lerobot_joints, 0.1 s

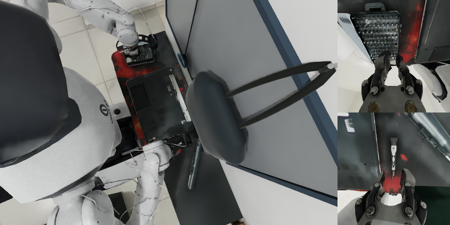R joints -77 -45 45 -129 -69 57 88, 268 -170 58, 28 0 -96, 1 -100 0, 43. L joints 58 -13 -33 -118 13 28 -64, 261 342 70, 0 0 -100, -17 -99 0, 13. Camera 266 -138 967, 6 15 -99, 94 -35 0
{"right_j1.pos": -77.2, "right_j2.pos": -45.3, "right_j3.pos": 44.7, "right_j4.pos": -129.4, "right_j5.pos": -68.7, "right_j6.pos": 57.2, "right_j7.pos": 87.6, "right_grip.pos": 36, "left_j1.pos": 57.6, "left_j2.pos": -13.2, "left_j3.pos": -32.8, "left_j4.pos": -118.4, "left_j5.pos": 12.6, "left_j6.pos": 28.4, "left_j7.pos": -63.8, "left_grip.pos": 11}

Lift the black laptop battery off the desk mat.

{"right_j1.pos": -77.2, "right_j2.pos": -45.3, "right_j3.pos": 44.7, "right_j4.pos": -129.4, "right_j5.pos": -68.7, "right_j6.pos": 57.2, "right_j7.pos": 87.6, "right_grip.pos": 37, "left_j1.pos": 56.8, "left_j2.pos": -10.1, "left_j3.pos": -34.2, "left_j4.pos": -121.5, "left_j5.pos": 10.6, "left_j6.pos": 29.1, "left_j7.pos": -64.8, "left_grip.pos": 11}
